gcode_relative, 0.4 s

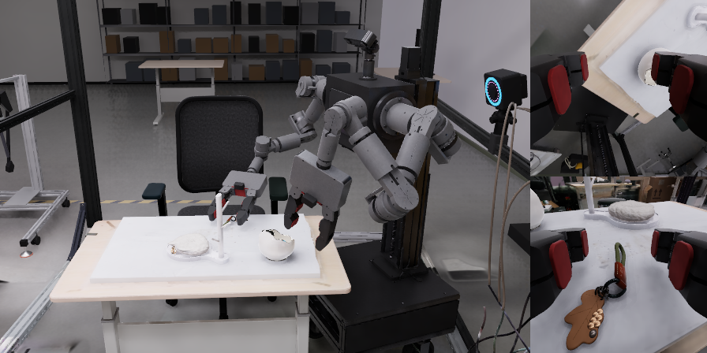R 495 -215 44, 62 72 -31, 76 -65 -1, 106. L 366 290 186, -1 -38 -92, 47 -82 33, 106. Camera 989 1614 912, -32 -88 -34, -94 34 0

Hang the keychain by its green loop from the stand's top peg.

T1 G91 G1 X5.3 Y1.2 Z-14.7 A-0.1 B-0.1 C0.0 S105.7
